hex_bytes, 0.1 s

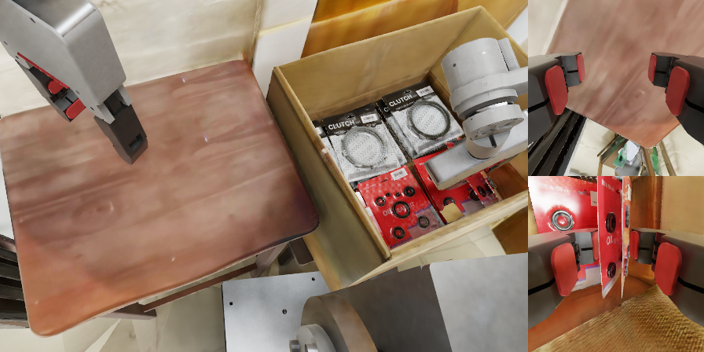R 564 719 328, 55 81 22, 74 -59 31, 53. L -202 540 291, 1 100 0, 80 0 -60, 106. Camera 622, 10 92 38, 99 -11 0

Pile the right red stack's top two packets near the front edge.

8148118238137DC83FB06800800800800800800000
